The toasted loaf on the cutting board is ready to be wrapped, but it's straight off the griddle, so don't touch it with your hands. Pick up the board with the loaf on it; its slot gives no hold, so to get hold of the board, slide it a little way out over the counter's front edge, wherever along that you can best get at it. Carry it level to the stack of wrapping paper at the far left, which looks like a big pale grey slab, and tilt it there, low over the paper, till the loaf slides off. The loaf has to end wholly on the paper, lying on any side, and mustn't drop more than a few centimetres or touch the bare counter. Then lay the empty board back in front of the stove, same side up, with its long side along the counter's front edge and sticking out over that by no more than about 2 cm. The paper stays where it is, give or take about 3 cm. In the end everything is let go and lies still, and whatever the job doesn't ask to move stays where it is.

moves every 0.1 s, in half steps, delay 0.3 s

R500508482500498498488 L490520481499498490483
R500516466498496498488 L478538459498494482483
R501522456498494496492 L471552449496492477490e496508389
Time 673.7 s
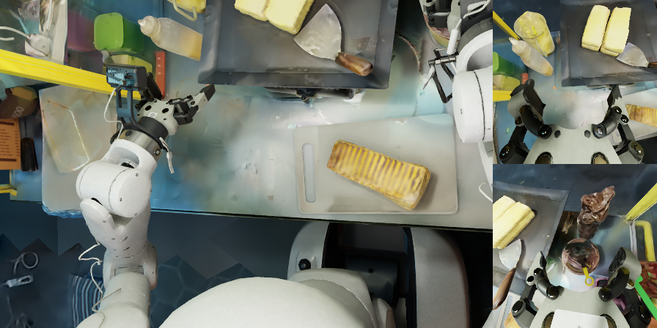C616 R511657316487556582599502514121e539672206 L394654287514558580599498485121e349666183

R501514472e539494474 L482534466498496486500e488494424
R501514472498498498488e547490473 L478538463495494487483
R504518462497496494488 L476540457498494482483
R501522456496494496492 L471552449496492477489
R501516470 L478536465498494486500
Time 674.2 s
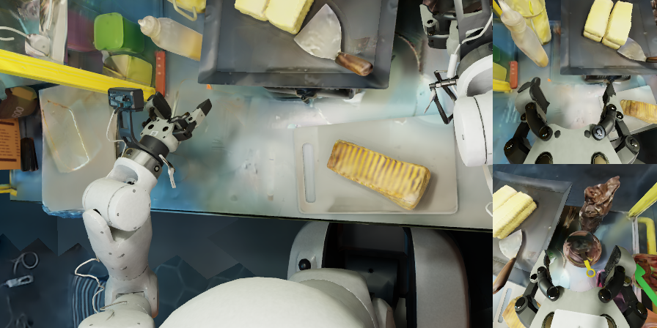C616 R511660308486557581599500517105e544673200 L390663278519556580598483488099e350668165

R501514470498496498488e537488470 L480536466496494485482
R500516462500494496488e548482463 L476540457498494482483
R505522456499494492492 L469552448496492477490
R501518470 L478536465496492485500
R501516470498498498488 L478536465496492485482
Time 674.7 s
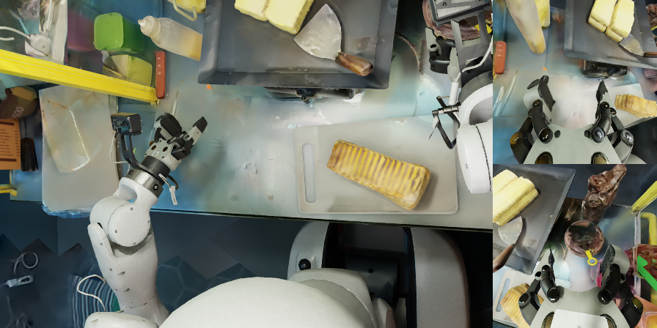C616 R511664299484558580598498521088e551672192 L385672267525554581594467492073e359668145

R500518462498496498488e534482461 L478538457498494480482
R499522454496494496493e541476454 L470552446496490477489
R503524450497494492487 L472548443497490475489
R502526446499494494488 L474546439495490471490
R501524456498494496492 L477536449494490477494
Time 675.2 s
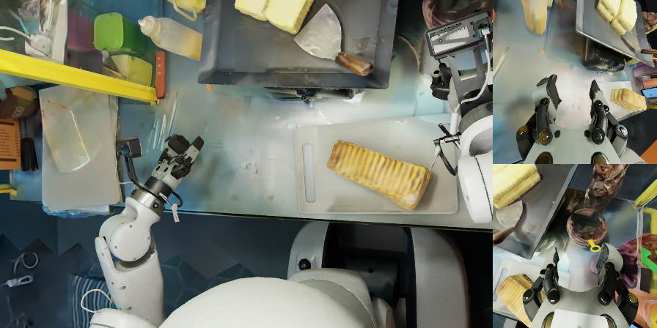C616 R511669290483560578597495525075e558670182 L380682257530550581587451498054e370664130

R505534454494492495491 L484528446495490475500
R509538451495490493492e525474438 L493522437497490470500
R508530465496494496495e519478456 L491520453496492479500
R514536467497492494500 L491518451496492479500
R516546464497488492500 L497514439497490470500
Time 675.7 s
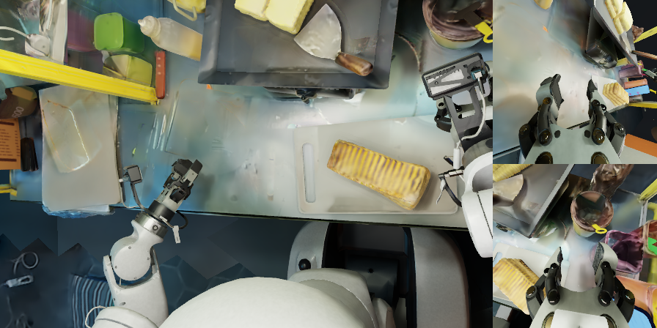C616 R512675279480561576594491532057e563666170 L376690243537543582572431504045e381657118

R513538469495494493500 L493518453494492479500
R515540471495494493500 L495516453494492479500
R522546468495488491500 L499514439497490470500
R519540474495492493500 L495518451496492479500
R519540474495494493500 L497518451496494481500
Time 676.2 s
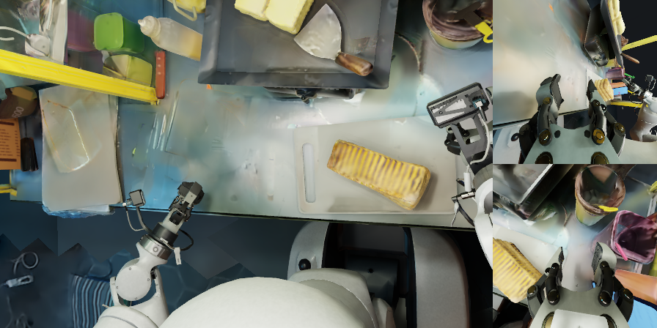C616 R514683272478564574591486539056e566661158 L376692231540537584556418510045e388650111

R519546470497490492500 L502514440497492474500
R519540476495494493500 L499520450494492479500
R516538480494496495500 L509520453496494483500
R512538479498494496500 L518518442498494480500
R513538477496494496500 L516522441496494479500
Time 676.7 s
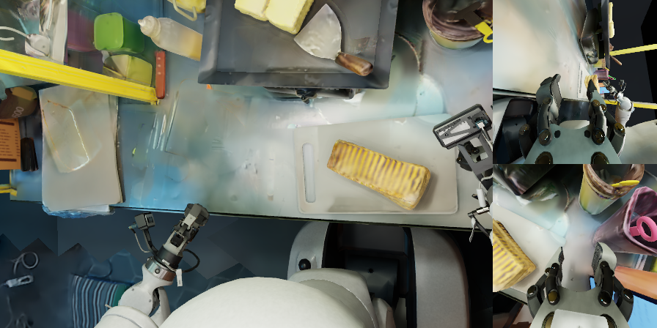C616 R518692266476567570587482547056e567657150 L376696219541531586538409515045e392643107

R510536481496496496500 L522524444496496483500
R510532485 L531524441498496486500
R506534483496498498500 L531524441498494486500
R503526486 L518516462497496490500
R503520492 L515514469497498492500
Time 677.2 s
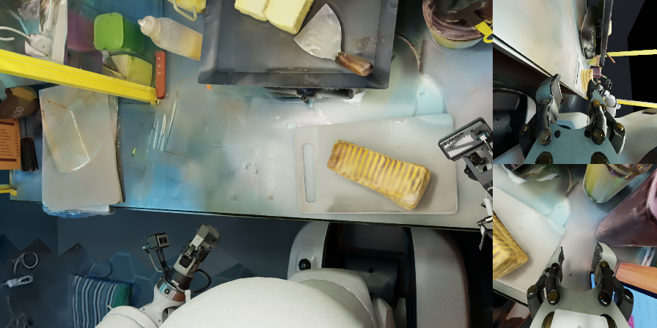C616 R521700261475569568584480551056e566655145 L381700205542526587523404517045e397638105

R503518492500498498500 L517512470499498492500
R503518492 L515514469499496492500
R503516492 L513510475499498494500
R501514494 L510508479498498496500
R501512494498498500500 L510506483500498496500
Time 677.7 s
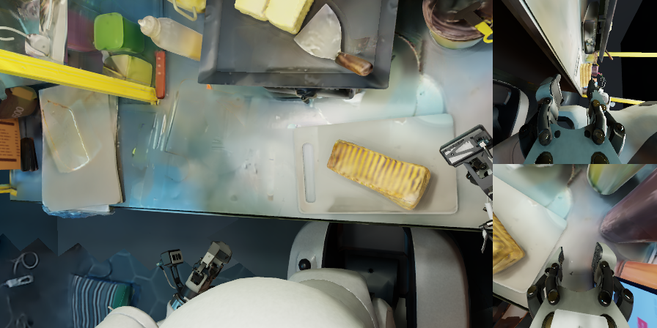C616 R522706259475570567582479552056e566654143 L386704195542523588514403519045e400634104

R501510494 L507506487
R502508496 L507506489498500496500
R502506496 L505504488
R502506496 L505504488500498496500
R502506496 L505504490
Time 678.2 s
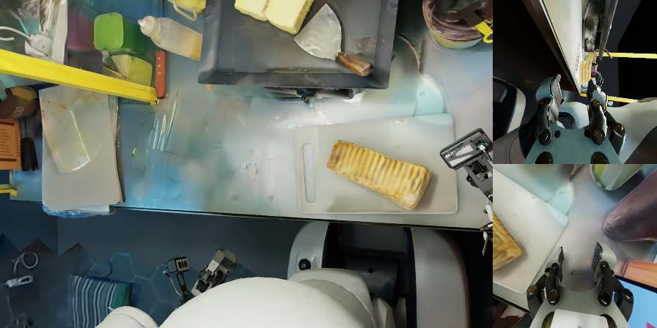C616 R522708258475570566582479553056e566654142 L388705191542522588511402519045e401633104

R502506498 L505504494
R500504498
hold
hold
hold
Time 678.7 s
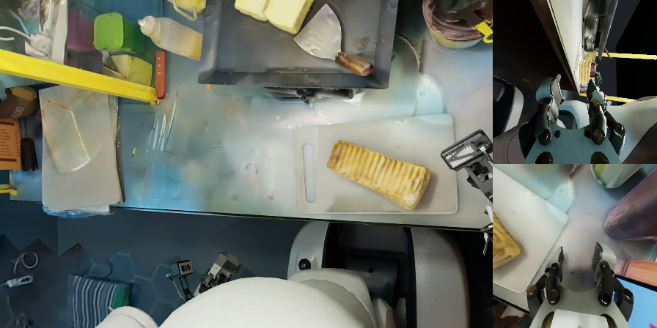C616 R522709258475570566582479553056e566653142 L389706189542521588509402519045e402633103

R500508500
R500512500
R502510500
R500510502
R500514502
R500510502
R502510502
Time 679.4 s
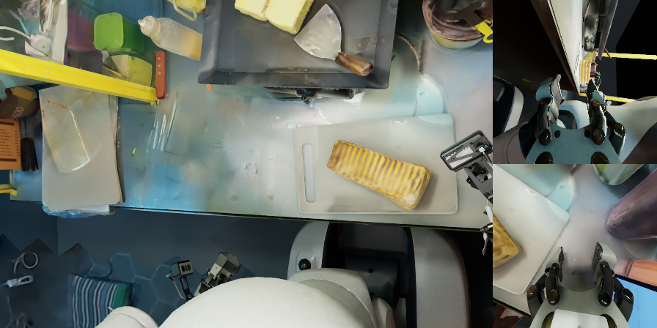C616 R522711257475571566582479554056e565654142 L389706189542521588509402519045e402633103

R500512502
R500510500
R500510500
R502512502
R502510502
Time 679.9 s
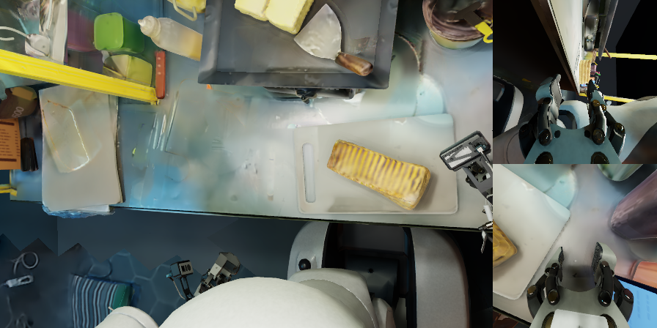C616 R522714257475571566582479554056e565654142 L389706189542521588508402519045e402633103

R502510502
R500500500
R500500500
hold
hold
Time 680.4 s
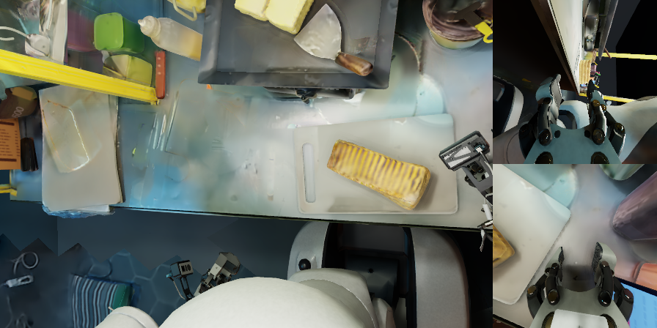C616 R521715258474570567582479554056e565655143 L389706189542521588508402519045e402633103

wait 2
R488502499
R476502495
R468502495
R466502494500496500500
R468502497
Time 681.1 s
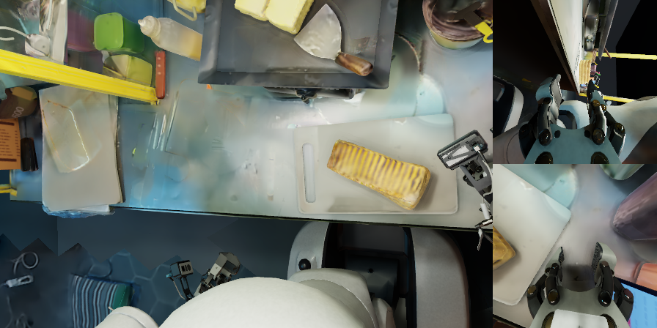C616 R520715258475570567582479553056e565656143 L389706189542521588508402519045e402633103

R474502499500496500500
R476502497
R486502497
R486502497498496502500
R484502498
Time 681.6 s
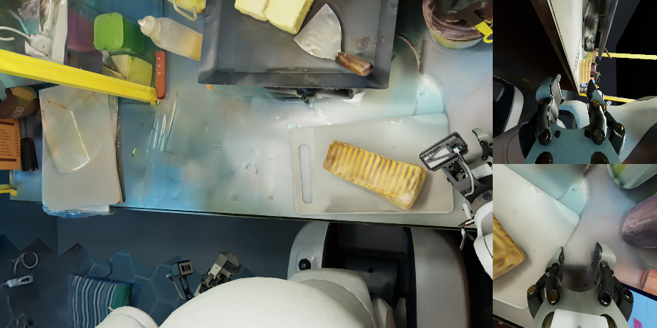C616 R513715258474570567581478555055e564658145 L389706189542521588508402519045e402633103

R480502498498496500500
R480502498
R486502498
R492502497
R496502498
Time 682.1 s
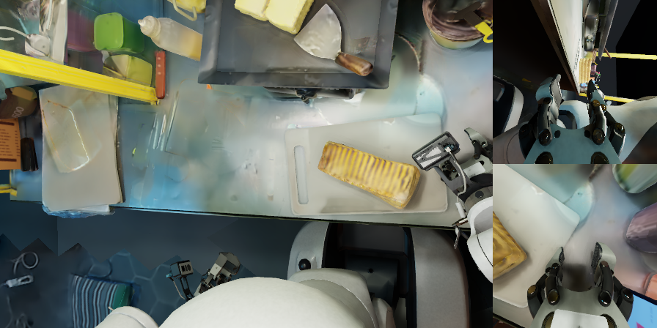C616 R510715258473570566580478556055e563659146 L389706189542521588508402519045e402633103

R496502498
R496502496
R498502496
R498502496
R498502498
R498502498
R498502498
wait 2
R480502500500494500500
R460502500500492500500
R452502501500490502500
R452502501500492502500
R454500501500492500500
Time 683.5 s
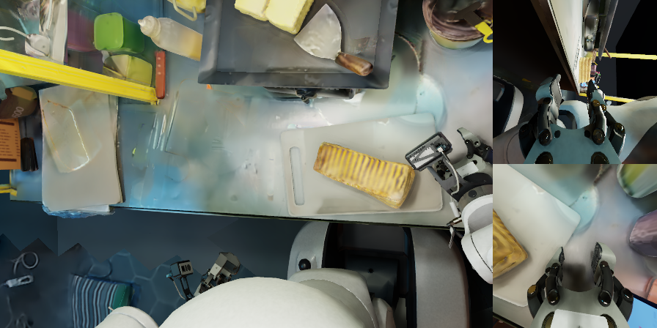C616 R506715258471570565578478559055e563661148 L389706189542521588508402519045e402633103

R454500501500492500500
R452500501500492500500
R452500501500494500500
R452502499500494502500
R452502499500492502500
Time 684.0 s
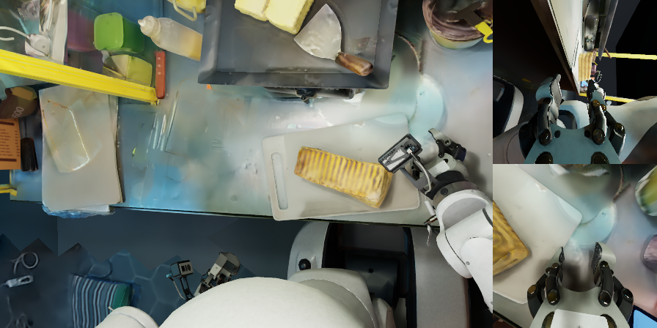C616 R495715258466570563574479564055e560665152 L389706189542521588508402519045e402633103

R454502499500492500500
R454500499500494500500
R454502499500494500500
R452502497500492500500
R452502497500492500500
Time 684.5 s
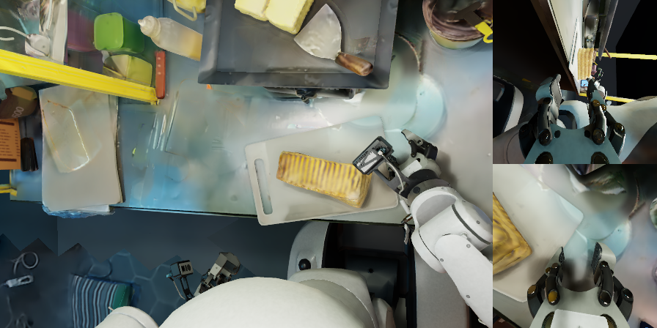C616 R482715257462570560569479569055e555671157 L389706189542521588508402519045e402633103

R452502497500492500500
R454502497498494500500
R454502497498494500500
R452500495500492500500
R452502495500492500500
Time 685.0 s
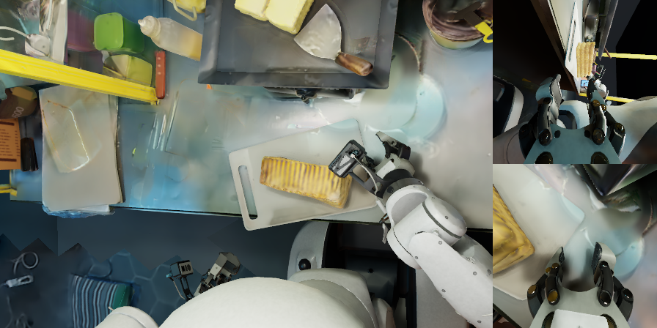C616 R470715256458570558565479573055e549676161 L389706189542521588508402519045e402633103

R454502495500492500500
R454502495500492502500
R458502495500494500500
R464502496500496500500
R470502497500496500500
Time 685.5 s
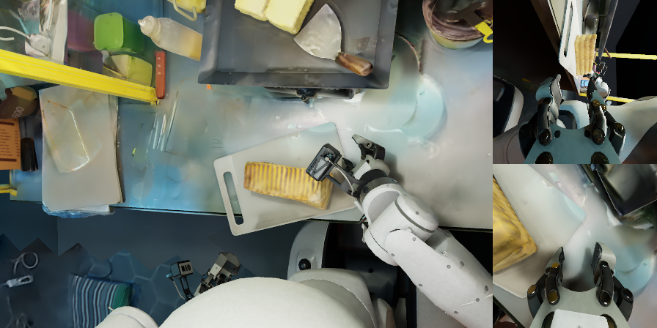C616 R459715255454570554560479577055e543679164 L389706189542521588508402519045e402633103

R484502498
R488502499
R486502498500498500500
R484502498
R486502498500498500500
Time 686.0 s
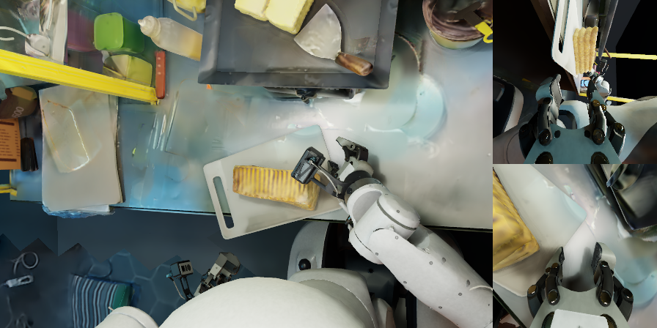C616 R452715254453570553557479579055e539681166 L389706189542521588508402519045e402633103

R486502498500498500500
R486502498500496498500
R492502499
hold
hold
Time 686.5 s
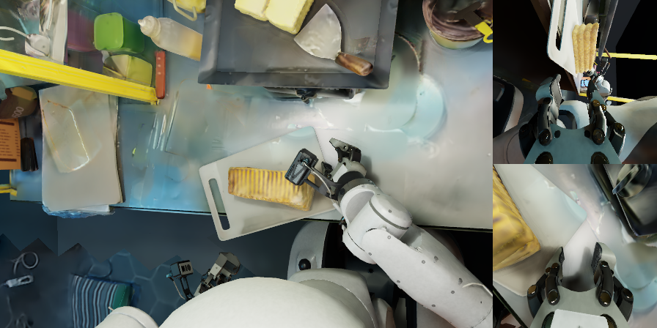C616 R448715253451570552556479580055e538682167 L389706189542521588508402519045e402633104

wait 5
R523484511 L507520511509500495500
R544464517500502500500 L512540521519498492500
R542462523 L512534521515498492500
R544462523506504501500 L512526523511500493500
R554458524506506501500 L513526526513500493500
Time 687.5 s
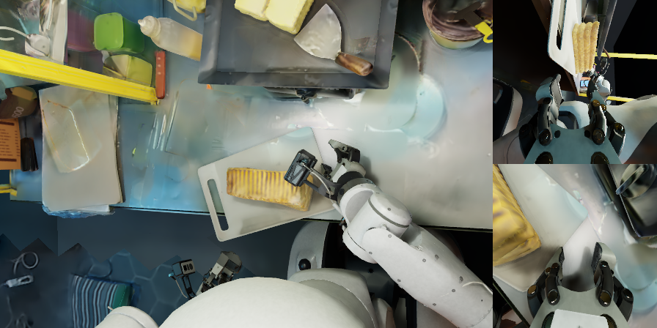C616 R450714253451571551555480581055e538682168 L390709190541516590507401515045e401636105

R554462522506506501500 L513524526513500493500
R554466522506506503500 L513514530506500497500
R562464523506508503500 L514508534504500498500e518526518
R564464525508510501500 L514502536e520524518
R564464523508508501500 L510502533
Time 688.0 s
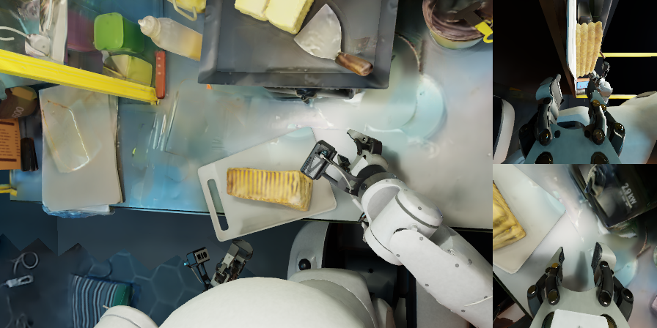C616 R463705258452568555558478578055e546678167 L393716196541504591501400504045e399648110

R566464523508508501500 L509500529
R566464525508510501500 L509500527504500500500
R564464523508510501500 L507498527
R564464523508508501500 L509498525
R560466521508508501500 L510498521
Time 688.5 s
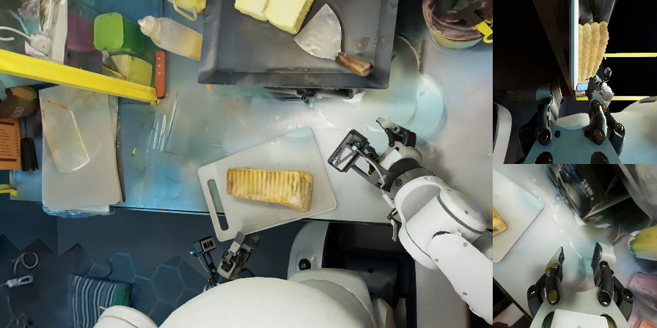C616 R478696263455565561564475573055e555673164 L397716204542502591500400502045e402652113

R541476514506506501500 L504498515
R515488506 L501498508502500498460
R504494502 L500500504502500498460
R502494502 L500500502500500500470
R502494504 L500500502500500500489
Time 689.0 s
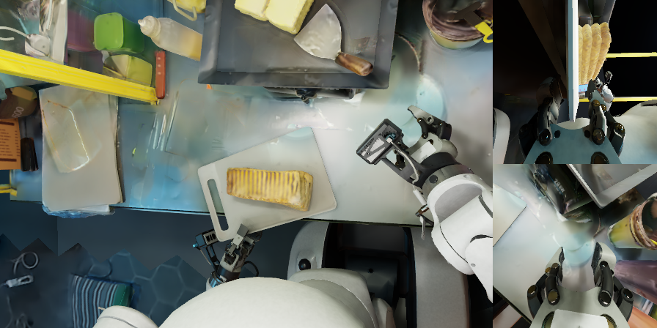C616 R489691267457561566568473568055e560668161 L398716208541501591500400501031e403654115

R502494504 L500500500500500500494
R502494504 L500500500500500500494
R502494502 L500500500500500500494
R500496502
hold
hold
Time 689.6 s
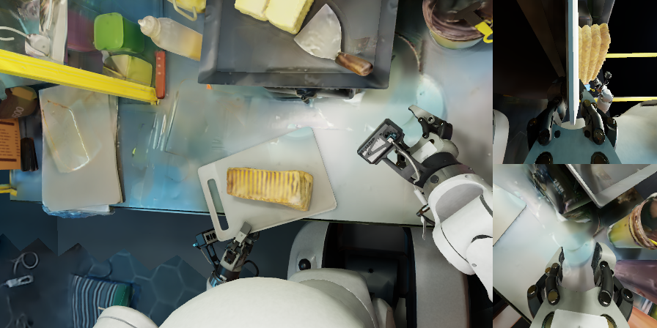C616 R489690267457561567568473568055e560668161 L398716208541500591500400501007e403654115

hold
L498486500
L498472500504498498494
L498476500
L498476502
L498472504
